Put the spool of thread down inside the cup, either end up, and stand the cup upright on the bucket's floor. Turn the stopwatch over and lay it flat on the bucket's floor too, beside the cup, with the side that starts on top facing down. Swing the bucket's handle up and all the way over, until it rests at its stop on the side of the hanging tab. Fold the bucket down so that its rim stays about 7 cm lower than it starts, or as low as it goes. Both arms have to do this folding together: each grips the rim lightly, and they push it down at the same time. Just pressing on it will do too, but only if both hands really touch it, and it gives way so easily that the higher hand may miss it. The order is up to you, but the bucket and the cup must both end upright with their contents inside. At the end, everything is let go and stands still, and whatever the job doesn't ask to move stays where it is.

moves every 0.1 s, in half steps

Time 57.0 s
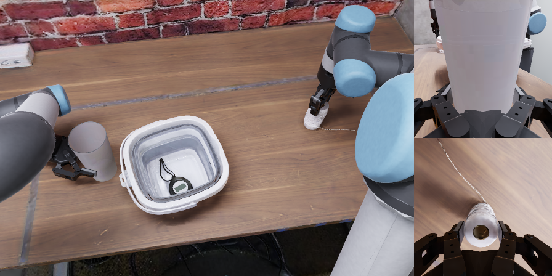C557 R577699405500600500435500424047 L430704364597513482482500402077

R500500500500500500460
R500500500500500500460
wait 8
R500494500 L500496500
R500490500 L500490500
R492472499500498502490 L502474500500502502490
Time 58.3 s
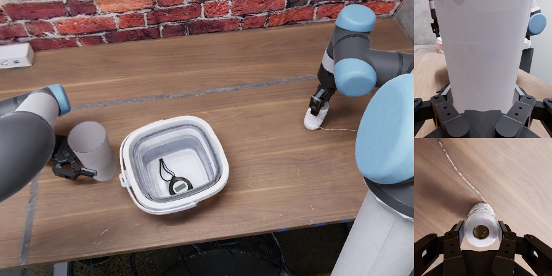C557 R577698404500600499435499424047 L430703364597513482482500402077

R484458498499496506490 L504458503497504504490
R457438492502488514490 L508438503492512513490
R433430487503482523490 L510428503489516519490
R398422476506474533490 L515424506486522530490
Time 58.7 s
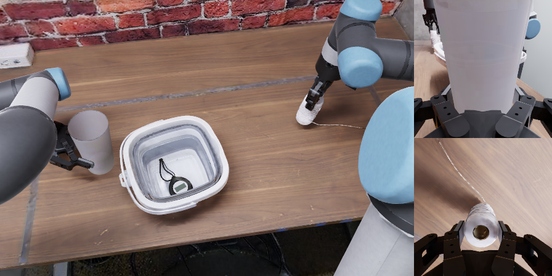C557 R568688402489599499442493419047 L432692364594520474475493404077

R381422472505468541490 L517428506483524534490
R365422466508466545490 L519434509482524542490
R365422466510466546490 L517440508484522544490
R364422463512466546490 L517446510487518549490
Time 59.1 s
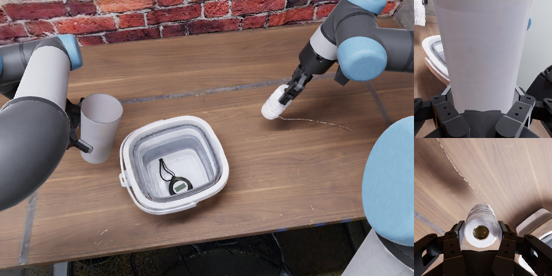C557 R545675396462592499463483409047 L435681365582539458465474410077

R364422463512466546490 L517452510491514549490
R364422461514466546490 L517458510493510552490
R364422461514468546490 L517462510495508552490
R366422462516468547490 L517470510499504552490
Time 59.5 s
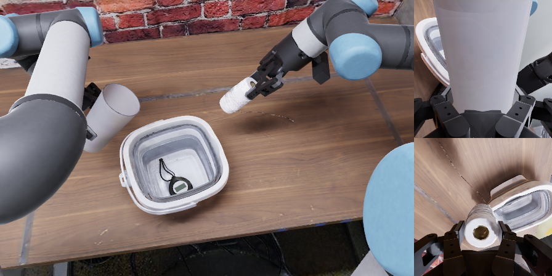C557 R523663390440580496485483403047 L438674367565558451469460413077

R364422461516470547490 L517474510503500553490
R368422462518472547490 L515482510505496549490
R372422462516472547490 L515484510506494545490
R395434470515476538490 L511490508506494533490
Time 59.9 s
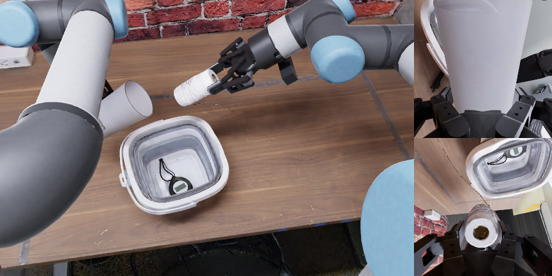C557 R500649383420559490507492401047 L441671369544577453484455412077

R415448474512482530490 L507494505505496525490
R448468485508490517490 L504498503504498513490
R467480489505494511490 L502500500503500506490
R488494496
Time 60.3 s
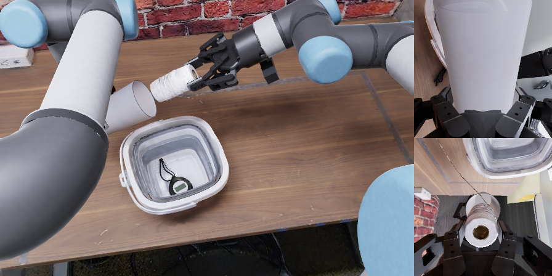C557 R488642379413548486516499401047 L442670370536582456491456411077

R492498499
R496500499
hold
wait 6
R496502499
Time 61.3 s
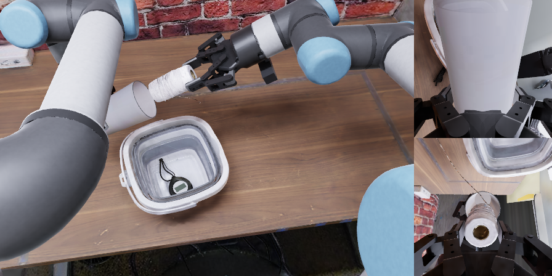C557 R488642379413547486516500401047 L442670370536582456491456411077

R490506499
R480514495
R471522494
R459530490
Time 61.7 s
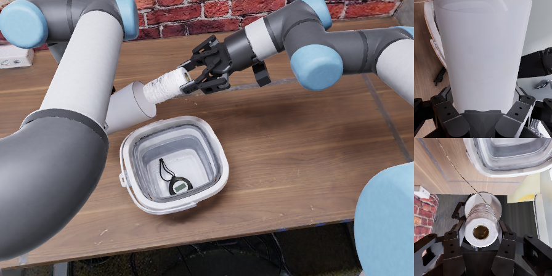C557 R484644379413547486516500401047 L442670369536582456491456411077

R449534489
R445534486
R443534486
R449532487
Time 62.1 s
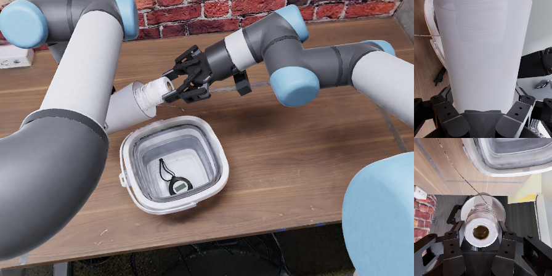C557 R475649377413547486516501401047 L442670369536582456491456411077

R453530490
R465524491
R473518492
R487512494
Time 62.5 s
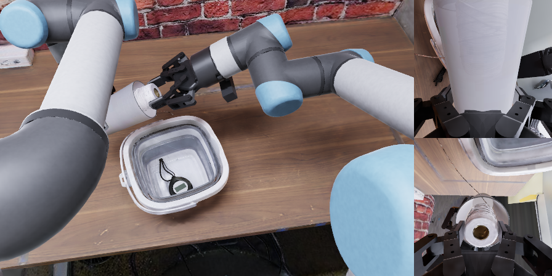C557 R467653376413547486516500401047 L442670369536582456491456411077

R492510497
R498508498
R498506498
R500504498
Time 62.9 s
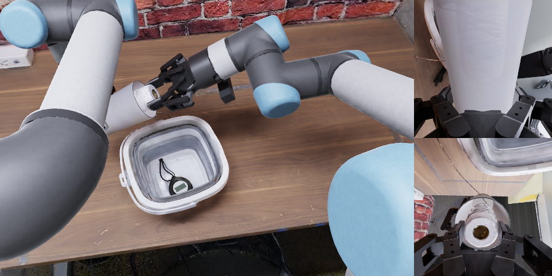C557 R466654375413547486516500401047 L442670369536582456491456411077

R500504498
R502504498
R502504498
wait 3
R500500500500500502514
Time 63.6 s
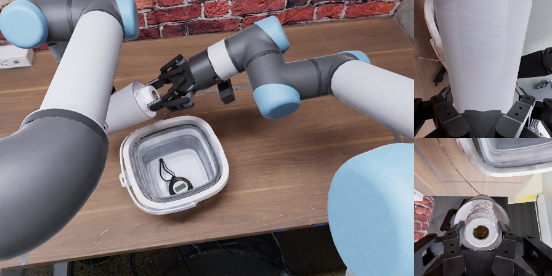C557 R466654375413547486516500401047 L442670369536582456491456411077

R500500500500500502513
R500500502500500502513
R502500502500502500509
hold
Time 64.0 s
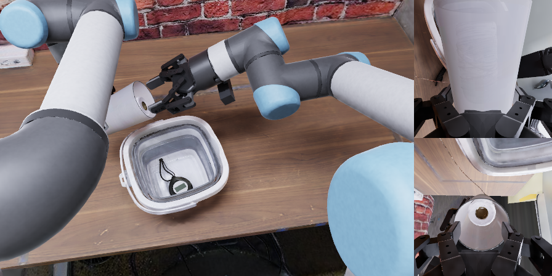C557 R466654375413547486516500401060 L442670369536582456491456411077

hold
hold
hold
hold
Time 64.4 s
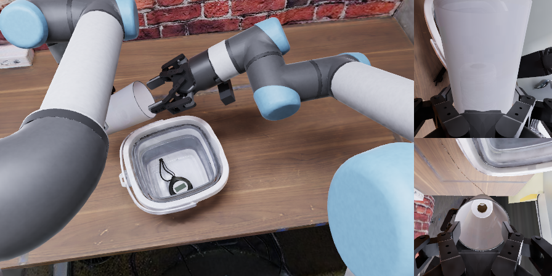C557 R466654375413547486516500401060 L442670369536582456491456411077

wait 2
R502498500
R504498501
R516492502
R526486504
R543474508 L502498500
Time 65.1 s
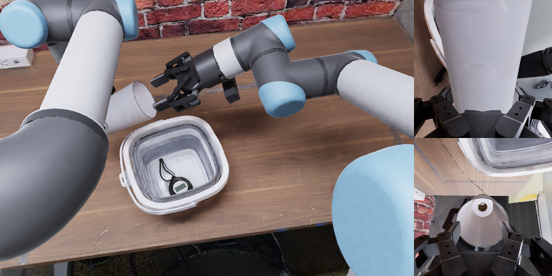C557 R470653376413547486516500401060 L442670369536582456491456411077

R555468510 L502498500498500498490
R569454513 L512492498497502490490
R575444514 L521490497496504481490
R581428515503496496500 L537484495496508469490
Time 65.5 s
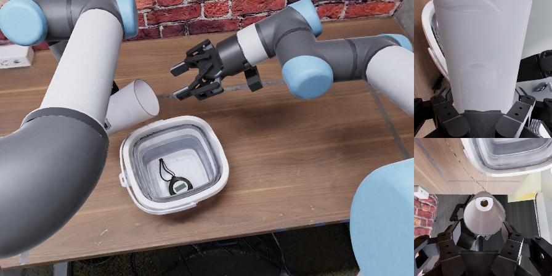C557 R482644378413547486516499401060 L445668369541579454486456411077

R581418513505494495500 L543480496495508461490
R567418499514486484500 L553478495496508455490
R550424489521478477500 L555480495496506453490
R526442473533464464500 L559484496499504451490
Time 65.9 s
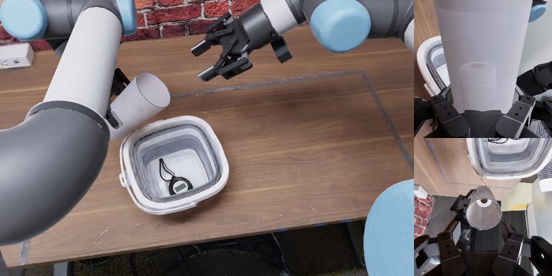C557 R494631378420558482526506404060 L456664367559563450469460414077

R511456467538456457500 L559486498501502450490
R497474461543448451500 L559492498505498450490
R497482461543446451500 L561498496505496450490
R495498461543444453500 L563506495506492452490
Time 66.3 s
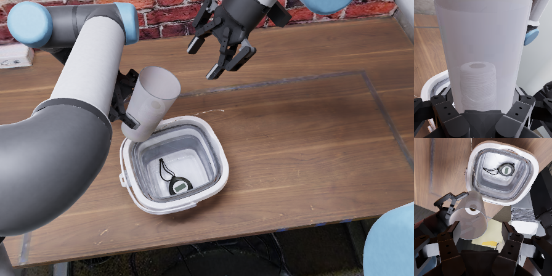C557 R495626372448583480558517421060 L467661367576543452459475412077

R495508463542444455500 L565510495506490452490
R495518465542442455500 L567516495510486455490
R494522467542442455500 L569520495512484455490
R496524471535450462500 L561524496511484465490
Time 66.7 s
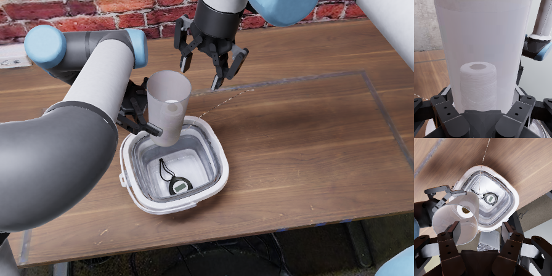C557 R495629367476597489584515448060 L478663366588525460462490408077

R495522475531460468500 L553522495510486471490
R496516483521474481500 L535520497504490482490
R496510487514482486500 L523516497504492488490
R497504494505492495500 L510510499
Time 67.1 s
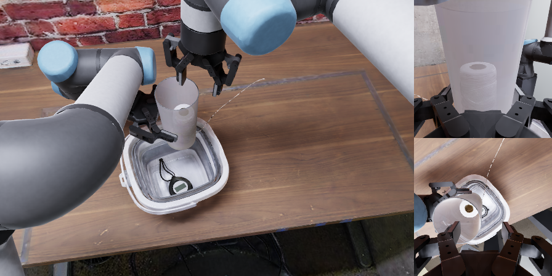C557 R494632364493600502594507467060 L486666365594513469468500405077

R497502494 L504506499
R499502496
R498502498
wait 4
R498508500
R498514500
R498528500
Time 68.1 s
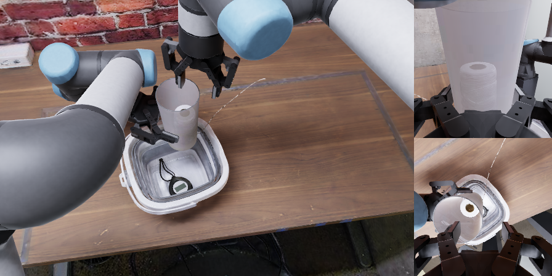C557 R494634363494600502595507468060 L486667365594513469469500405077

R498536500
R498544500502498498500
R496544501
R498540500
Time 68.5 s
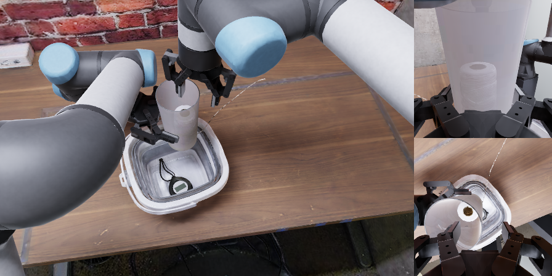C557 R493641363494600503595506469060 L486667365594513469469500405077

R498532500
R500520500
R498512500
R500506500
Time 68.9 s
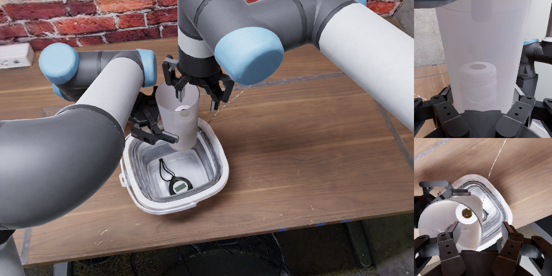C557 R493644363494600503595506469060 L486667365594513469469500405077

R500506500
R500504500
R500504500
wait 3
R500502500500500500460
R500502500500500500460
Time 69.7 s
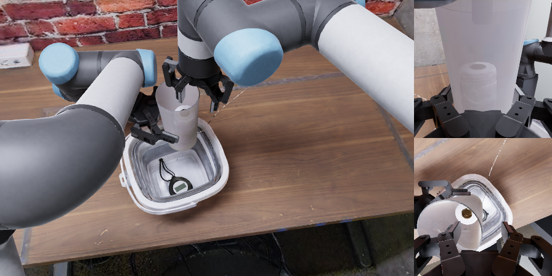C557 R493645363494600503595506469051 L486667365594513469469500405077

R500500500500500500460
R500500500500500500460
R500500500500500500472
R500498500500500500482
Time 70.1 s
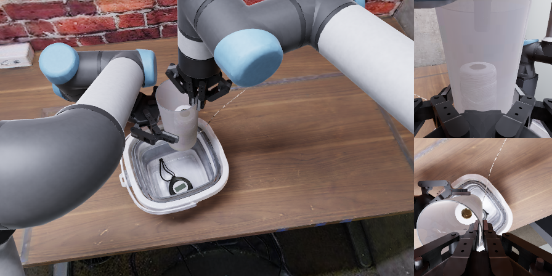C557 R493645363494600503595506469005 L486667365594513469469500405077

R500498500500500500495
R500498500500500500495
R500498500500500500495
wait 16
L500500502500500500514
L500500502500500500508
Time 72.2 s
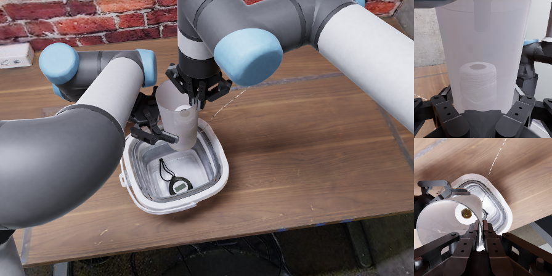C557 R493645363495600503595506469005 L486667365594513469468500405078

L500500502500500500508
L500500502500500500506
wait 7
L496500501
L492500503
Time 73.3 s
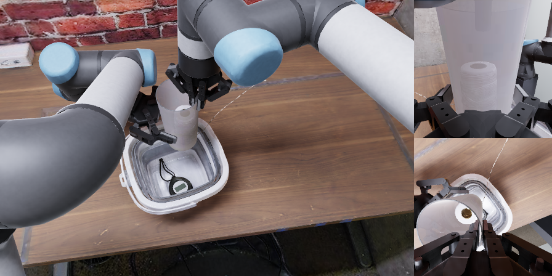C557 R493645363494600503595506469005 L486667366594513469468500405085

L477500509
L464500511
R500502500 L441498520
R500504500 L424494526
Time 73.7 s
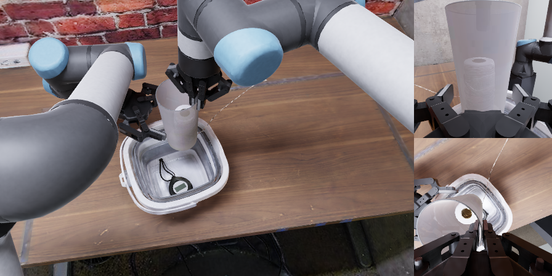C557 R493645363494600503595506469005 L478666368594513469468500405085

R498510500 L400488535
R498514498 L390484539
R499516496 L390482535
R499518496 L399482531
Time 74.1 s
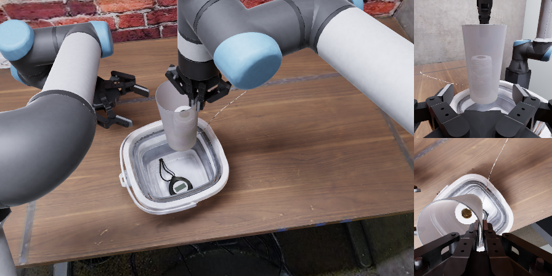C557 R493646363494600503595507469005 L459663375594513469468500405085

R499514496 L429486519
R499510496 L454490514
R501508496 L481496504
R500506498 L492498503
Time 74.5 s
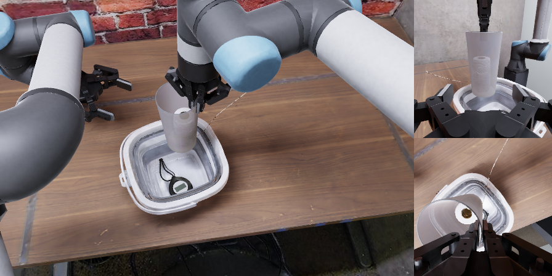C557 R493647363494600503595506469005 L451662377594513469468500405085

R500504498
hold
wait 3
R500510500
R500518502
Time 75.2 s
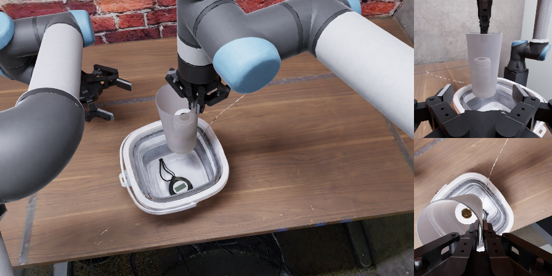C557 R493648363494600503595506469005 L451662377594513469468500405085

R500540502
R500554502
R500574502
R500582502
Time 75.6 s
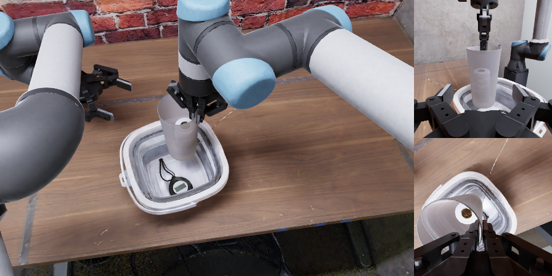C557 R493656363494600503595506469005 L451662377594513469468500405085

R502584502498500502495
R502580502
R502566502
R502558502
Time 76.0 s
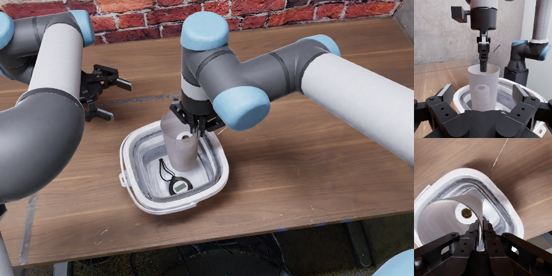C557 R493672363494600502595507469005 L451662377594513469468500405085

R502542502
R502534502
R502526500
R502526500
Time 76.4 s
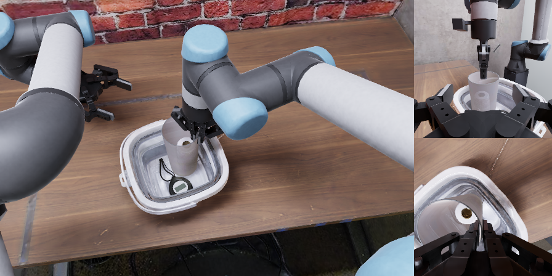C557 R493678363494600502595507469005 L451662377594513469468500405085

R502522500
R502518502
R502510502
R502506502
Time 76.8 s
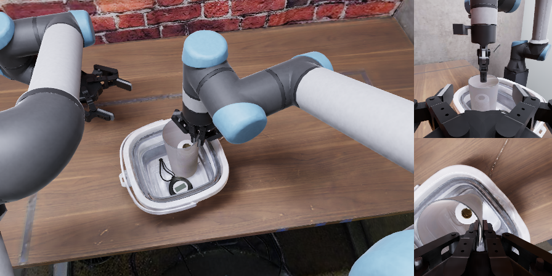C557 R493680363494600502595507469005 L451662377594513469468500405085

R502504502
R502504502
hold
hold
hold
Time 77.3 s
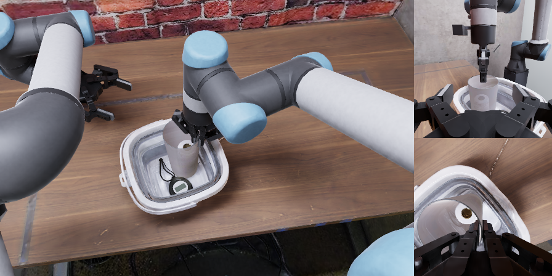C557 R493681363494600502595507469005 L451662377594513469468500405085

R500500500500500500530
R500500500500500500530
R500500500500500500530
R500500500500500500518
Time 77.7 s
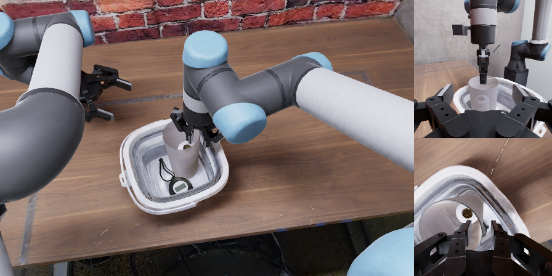C557 R493681363494600502595507469032 L451662377594513469468500405085

R500500500500500500506
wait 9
R500496500
R500492500
R502476500
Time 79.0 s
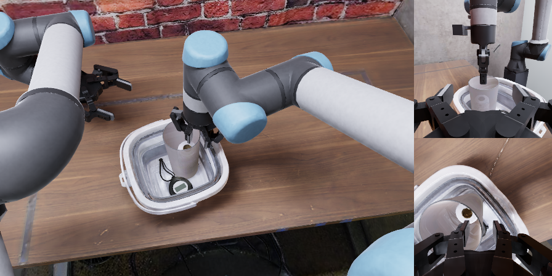C557 R493680363494600502595506469035 L451662377594513469468500405085

R502460500
R518438500
R533428498
R567416497
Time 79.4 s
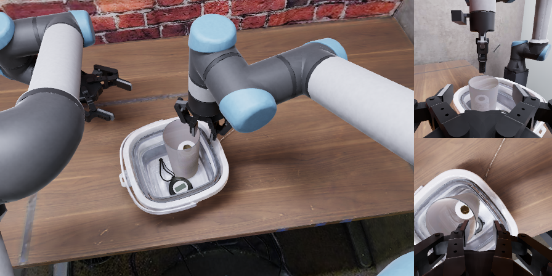C557 R496672363494600501595506469035 L451662377594513469468500405085

R588412494
R600416489
R595426487
R572446488
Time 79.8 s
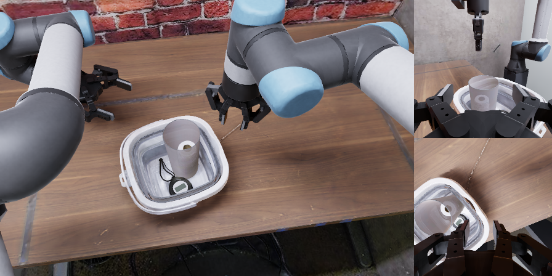C557 R514657361494600502595507469035 L451662377594513469468500405085

R552462491
R523482495
R508492497
hold
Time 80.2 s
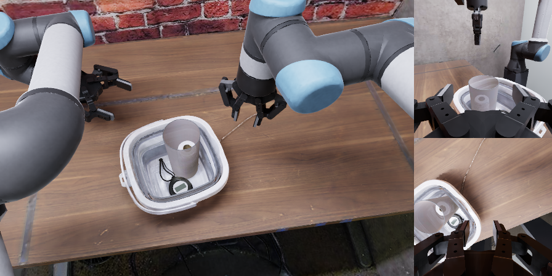C557 R519653360494600502595507469035 L451662377594513469468500405085

hold
hold
hold
hold
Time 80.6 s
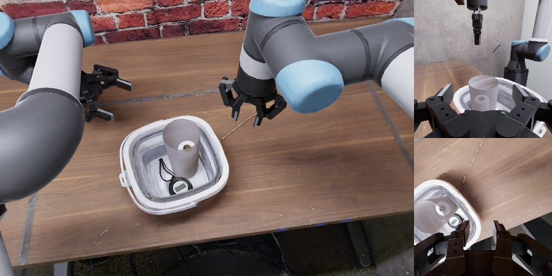C557 R519653360494600502595507469035 L451662377594513469468500405085

hold
hold
hold
hold
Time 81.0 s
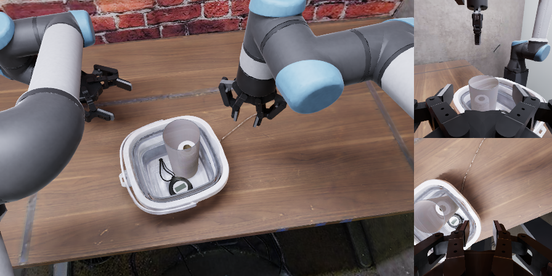C557 R519653360494600502595507469035 L451662377594513469468500405085

hold
hold
hold
hold
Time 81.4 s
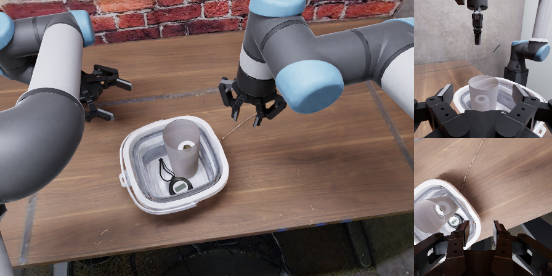C557 R519653360494600502595507469035 L451662377594513469468500405085

done
